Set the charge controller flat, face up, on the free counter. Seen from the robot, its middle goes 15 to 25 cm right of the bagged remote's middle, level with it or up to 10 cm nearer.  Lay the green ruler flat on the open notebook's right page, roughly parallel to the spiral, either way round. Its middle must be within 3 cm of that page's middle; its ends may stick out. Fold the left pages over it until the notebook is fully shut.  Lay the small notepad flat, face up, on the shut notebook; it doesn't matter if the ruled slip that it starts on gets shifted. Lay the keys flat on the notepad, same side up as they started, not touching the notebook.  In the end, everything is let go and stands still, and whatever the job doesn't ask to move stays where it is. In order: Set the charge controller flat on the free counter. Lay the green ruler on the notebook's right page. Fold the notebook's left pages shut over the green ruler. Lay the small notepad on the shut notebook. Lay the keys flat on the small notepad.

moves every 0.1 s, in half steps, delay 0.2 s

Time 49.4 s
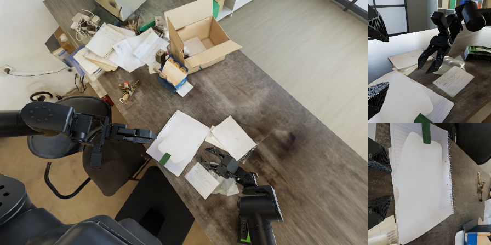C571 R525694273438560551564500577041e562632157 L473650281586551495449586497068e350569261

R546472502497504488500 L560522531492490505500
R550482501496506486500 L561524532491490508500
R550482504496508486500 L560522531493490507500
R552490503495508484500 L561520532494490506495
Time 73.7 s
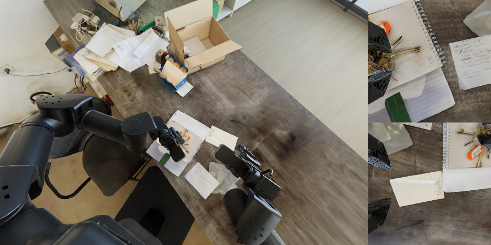C571 R554665269503592540558466574050e572623172 L493695281523597490417514446039e398614291

L500502496
hold
hold
hold
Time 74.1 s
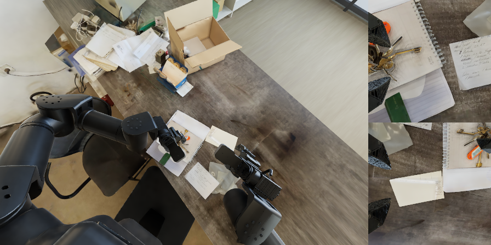C571 R554665269503592540558466574050e572623172 L493695281523597490417514446052e397613291

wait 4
L498458501
L496416505
L493396526
L481400538
L472406549
L469408553
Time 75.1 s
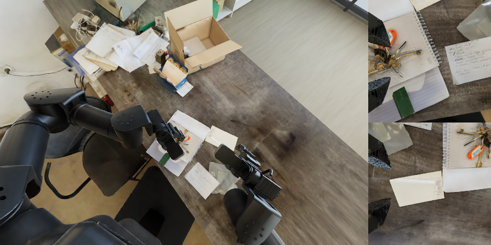C571 R554665269503592540558466574050e572623172 L491681282522597488417512446052e395608293

L467410556
L467410556e461464494
L481444538e478482495
L497482514
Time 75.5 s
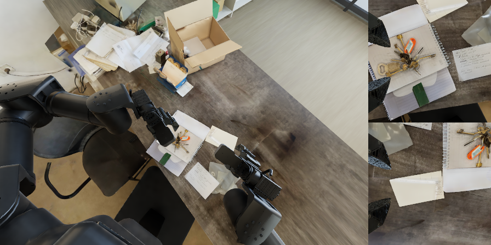C571 R554665269503592540558466574050e572623172 L484663292522597488416512446052e387599293

hold
hold
hold
hold
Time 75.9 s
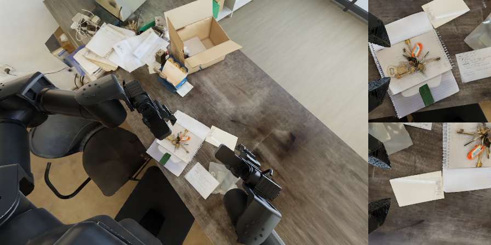C571 R554665269503592540558466574050e572623172 L482658295523597489417514446052e385597293

hold
hold
hold
hold
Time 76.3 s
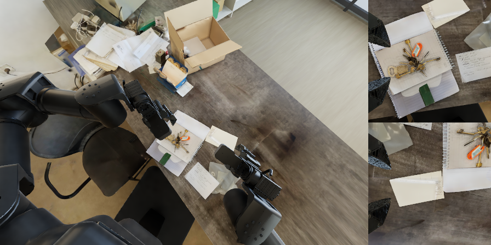C571 R554665269503592540558466574050e572623172 L482658295523597489417514446052e385597293

hold
hold
hold
hold
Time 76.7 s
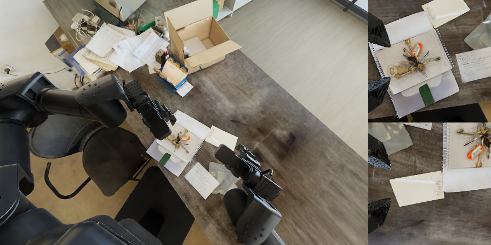C571 R554665269503592540558466574050e572623172 L482658295523597489417513446052e384597293

hold
hold
hold
hold
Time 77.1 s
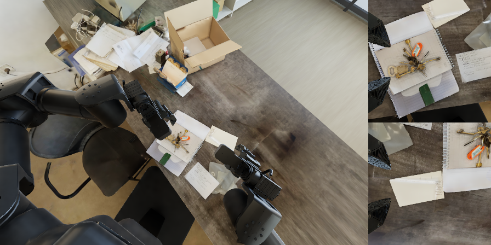C571 R554665269503592540558466574050e572623172 L482658295523597489417513446052e384597293

done
